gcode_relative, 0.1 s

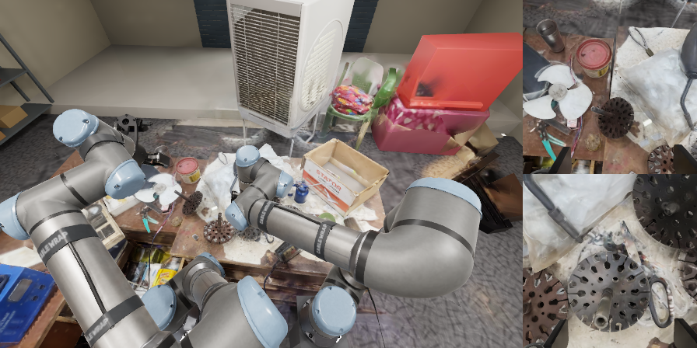R 367 -1 170, 2 1 -100, 0 -100 -1, 88. L 375 312 419, 48 -1 -88, -2 -100 1, 87. Camera -126 -59 955, 65 2 -76, 1 -100 -1

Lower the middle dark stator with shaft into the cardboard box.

T1 G91 G1 X0.2 Y-0.7 Z0.4 A0.1 B-0.1 C0.0 S87.6
